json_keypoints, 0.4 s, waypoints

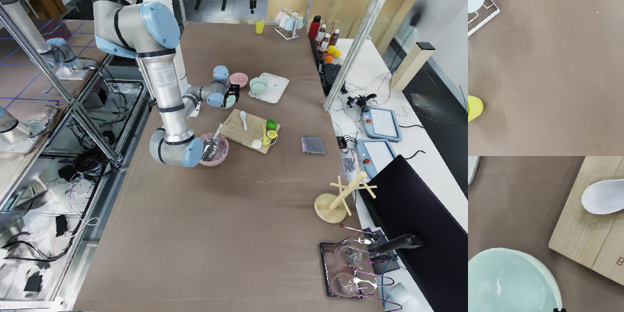R 297 -91 78, 1 31 -95, -1 -95 -31, 3. L 469 805 271, 11 4 -99, -20 -98 -6, 88. Camera 408 -1129 1009, -2 57 -82, 100 5 1
{"right": {"points": [296.7, -127.5, 192.4, 297.5, -79.7, 81.7, 297.3, -101.4, 74.7]}, "left": {"points": [456.0, 800.8, 390.1, 458.4, 752.5, 267.8, 479.8, 857.7, 274.0]}}

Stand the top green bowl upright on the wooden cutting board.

{"right": {"points": [296.8, -127.2, 185.4, 297.5, -80.7, 74.3, 297.3, -99.8, 68.2]}}
